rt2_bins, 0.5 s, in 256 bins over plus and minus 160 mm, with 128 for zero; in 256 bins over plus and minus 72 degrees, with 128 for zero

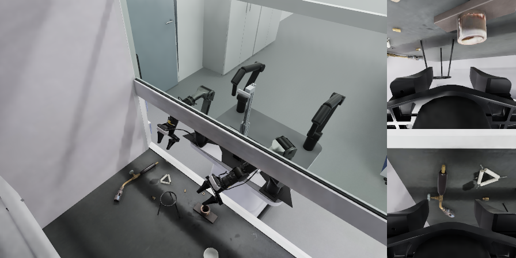R 337 -282 153, 58 2 -81, -4 100 0, 70. L 419 94 109, 81 -38 -45, 44 90 2, 67. Camera 889 480 1155, -53 -50 -69, -69 73 0

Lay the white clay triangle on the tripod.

0 128 128 128 128 128 128 47 139 38 117 133 136 103 54
